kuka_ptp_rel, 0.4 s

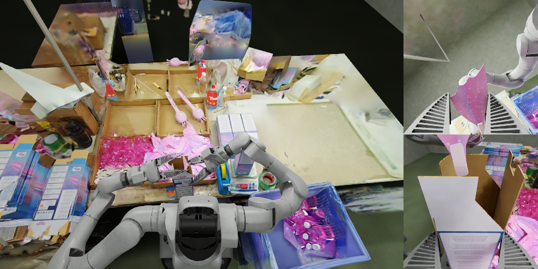R joints -39 -54 -22 -142 41 -53 69, 268 51 278, -24 78 -58, 96 29 0, 105. L joints 132 50 -43 -142 -49 -35 -51, 243 71 458, 23 -95 20, -78 -30 -55, 62. Camera -173 9 1280, 56 -2 -82, 0 -100 3

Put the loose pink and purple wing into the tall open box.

R: GRIP(97.7)
L: PTP_REL {A1 17.61, A2 -17.94, A3 3.87, A4 -13.17, A5 -0.91, A6 11.54, A7 8.68}
L: GRIP(57.0)
